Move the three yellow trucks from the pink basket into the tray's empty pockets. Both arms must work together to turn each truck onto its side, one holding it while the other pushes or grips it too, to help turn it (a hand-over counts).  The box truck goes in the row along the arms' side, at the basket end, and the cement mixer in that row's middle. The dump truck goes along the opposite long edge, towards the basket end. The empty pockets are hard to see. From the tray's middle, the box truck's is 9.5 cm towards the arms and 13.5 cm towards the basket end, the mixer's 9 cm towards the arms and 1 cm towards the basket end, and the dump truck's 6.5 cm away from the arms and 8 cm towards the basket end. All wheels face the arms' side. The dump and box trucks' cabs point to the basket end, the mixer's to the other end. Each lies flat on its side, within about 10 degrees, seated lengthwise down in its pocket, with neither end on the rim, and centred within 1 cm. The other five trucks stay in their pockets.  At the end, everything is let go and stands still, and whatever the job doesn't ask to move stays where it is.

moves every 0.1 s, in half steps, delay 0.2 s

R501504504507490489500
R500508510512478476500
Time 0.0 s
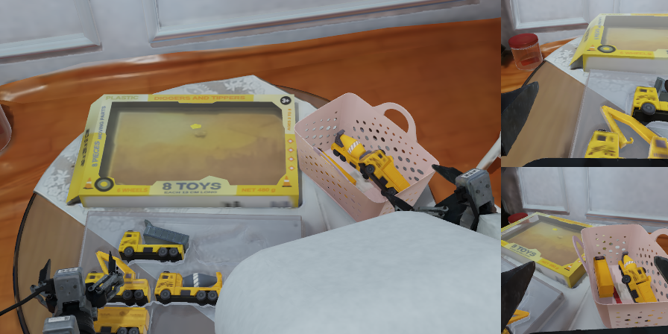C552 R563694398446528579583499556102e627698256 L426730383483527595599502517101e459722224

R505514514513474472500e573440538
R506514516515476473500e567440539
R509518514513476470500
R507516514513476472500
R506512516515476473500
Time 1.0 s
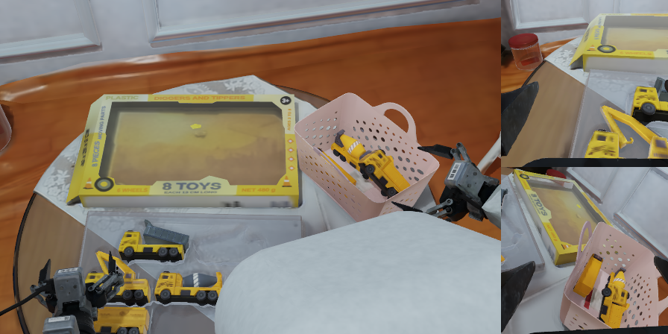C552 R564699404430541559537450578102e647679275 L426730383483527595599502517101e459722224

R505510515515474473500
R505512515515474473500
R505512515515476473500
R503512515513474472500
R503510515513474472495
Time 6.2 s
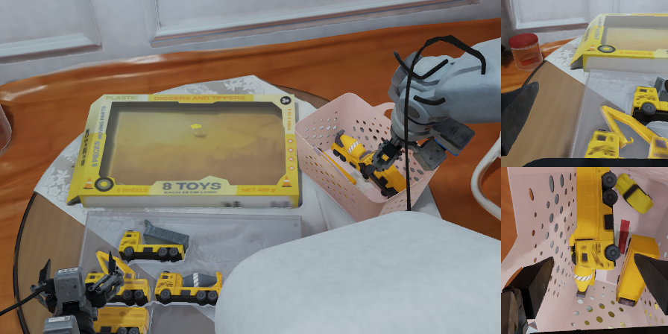C552 R569734436499594534432525431073e593594356 L426730383483527595598502517101e458722223

R500548518
R499540514
R499524512
R498516508 Le465490494
R499506504500500500460 Le461488493
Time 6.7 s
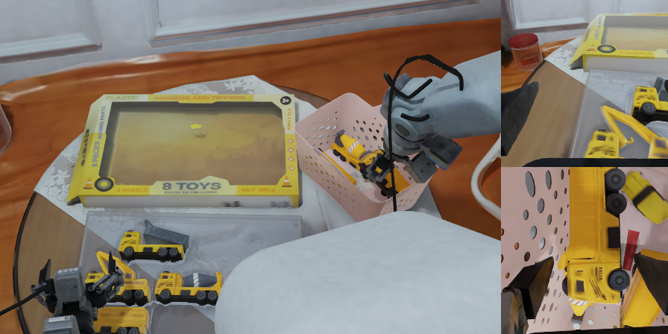C552 R569744439500594534433525430073e591601361 L426730383483527595599502517101e454721223

R498504501500500500460
R498500501500500500460 L525482500490510491500
R498502500500500500460 L548464499481522483500
R498502500500500500460 L551436500481526483494
R498502500500500500460 L549440500479524485494e343446530
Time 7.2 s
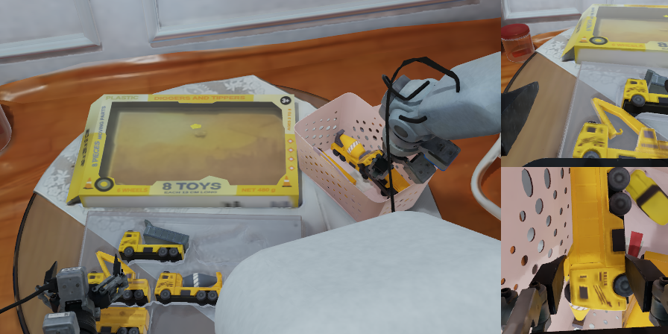C552 R569744440500594534433525431050e591602362 L432729382493535593600496509101e444717224

R497476497 L553440501479524485493e268388533
R498452493 L557454495474528488500e263354546
R485432492 L557462493474528488495e314354556
R476428490501500502490 L545464494478524490500e364368560
R476444490 L528476496483516496500
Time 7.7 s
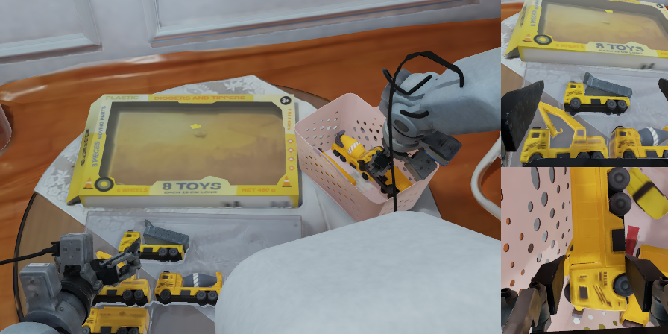C552 R568737439500594534432525431050e592598359 L447715382521550584597478489093e411700234

R481436493501498515490 L528476496481518493500
R485424492500496525490 L541472493477522486500e424376560
R497416503503496530490 L535462498477524486500e429358565
R499422504503494532490 L538466497477524486500
R502430499503496532490 L538466497479524487494
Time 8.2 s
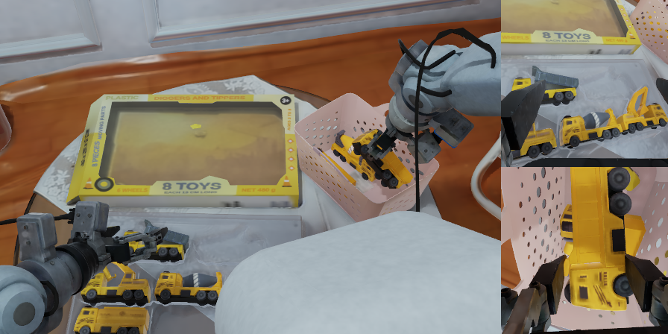C552 R562719436482593533432512428050e602590349 L463704381548559565587461471091e389670250

R502430499503496532490 L540466497481524485494
R497434485503496532490 L539468499483524484494
R495438476503496532490 L541468502484524482500
R491446461501494531490 L541472502488522481500
R490452454501494529490 L538476505493518480500
